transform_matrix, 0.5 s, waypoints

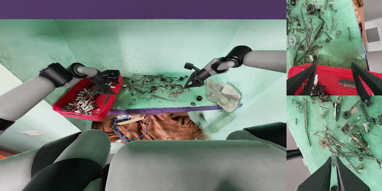R 495 -210 70, 12 50 -86, 89 -44 -14, 9. L 436 210 103, 24 -52 -82, -93 12 -34, 68. Base. Camera 66 64 432, 69 -1 -72, 0 -100 1
right matrix: 0.450 0.885 0.118 0.495 0.743 -0.444 0.500 -0.210 0.495 -0.137 -0.858 0.070; gripper: 0.009
left matrix: -0.276 -0.932 0.237 0.436 -0.846 0.118 -0.520 0.210 0.457 -0.343 -0.821 0.103; gripper: 0.068
base: 0.000 0.000 0.000

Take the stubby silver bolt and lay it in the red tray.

right matrix: 0.561 0.771 0.301 0.474 0.352 -0.551 0.757 -0.069 0.749 -0.319 -0.580 0.095; gripper: 0.000
left matrix: -0.483 -0.759 0.436 0.444 -0.651 -0.022 -0.759 0.128 0.586 -0.651 -0.483 0.112; gripper: 0.062
